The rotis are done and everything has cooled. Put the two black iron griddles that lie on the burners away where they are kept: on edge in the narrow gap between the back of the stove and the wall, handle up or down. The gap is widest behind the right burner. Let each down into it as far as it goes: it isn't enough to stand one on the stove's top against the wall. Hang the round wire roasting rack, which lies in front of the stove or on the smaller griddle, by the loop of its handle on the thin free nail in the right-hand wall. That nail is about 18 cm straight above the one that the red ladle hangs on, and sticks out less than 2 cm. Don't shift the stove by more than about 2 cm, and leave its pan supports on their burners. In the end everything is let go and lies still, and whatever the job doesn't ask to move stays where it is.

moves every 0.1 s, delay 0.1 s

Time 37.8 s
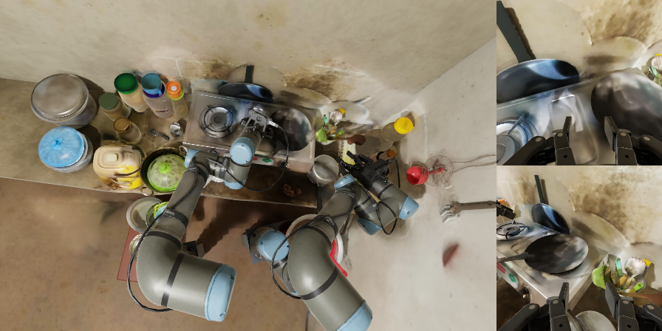C573 R621733330458548577588500547051 L536736361535565567589500454047

L522531436502520500505
L522530437502519500500
L518525448501515499500
L514518460501512499500
L507509479501507500500
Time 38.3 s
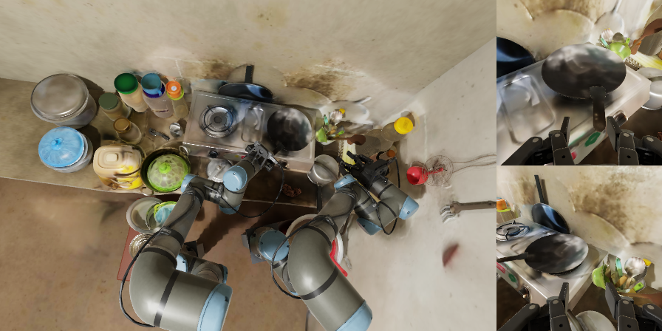C573 R621733330458548577588500547051 L545749334552564556573500432051

L503503491501503500500
hold
hold
hold
hold
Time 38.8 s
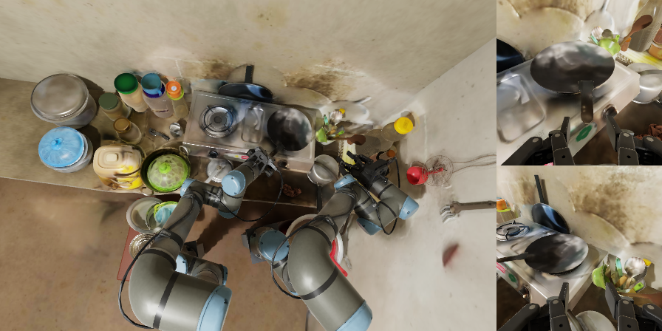C573 R621733330458548577588500547051 L546751331555564554570500429051

L505501504
L510503508
L517508515500501501500
L519512519
L518513518500501500494
L514512514500500500494
L509509508500500500491
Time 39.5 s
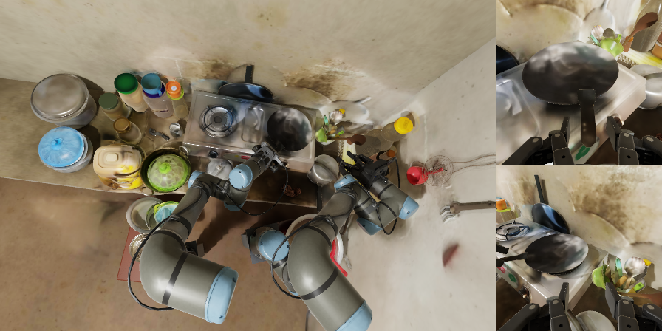C573 R621733330458548577588500547051 L553755337555564554569501428049

L507507507
L503504503
L502501502
hold
hold
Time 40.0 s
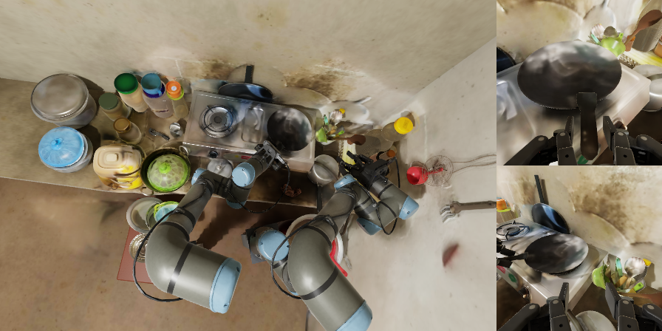C573 R621733330458548577588500547051 L555757339555564554569501428042

L500500500500500500460
L500500500500500500460
L500500500500500500460
L500500500500500500473
L500500500500500500475
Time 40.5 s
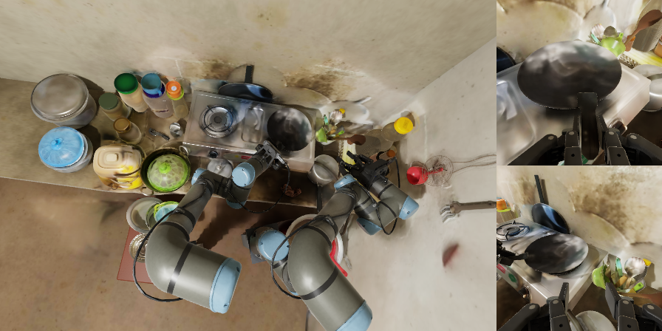C573 R621733330458548577588500547051 L555757339555564554569501428025

L500500500500500500475
L500500500500500500475
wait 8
L501493501500500499490
L502486502499500498490
L504468506498499495490
L506456510497499493490
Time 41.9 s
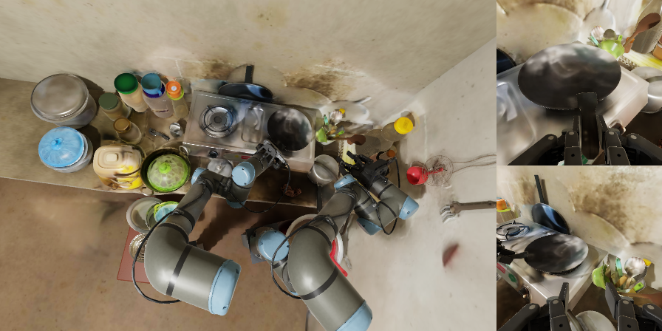C573 R621733330458548577588500547051 L555755339556564553569499428026

L511446518497498491490
L514445523497497491490
L519448531497495492490
L521451535497495493490
L525458540497495494490
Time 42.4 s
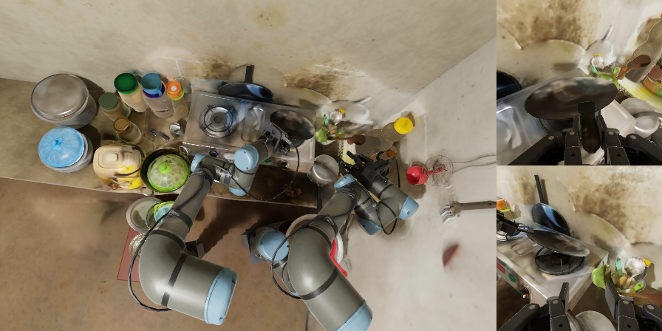C573 R621733330458548577588500547051 L561732349561559553572486432025

L527462541497494495490
L529465541497492496490
L530465540497491497490
L520459528498493498490
L512452516499496499490
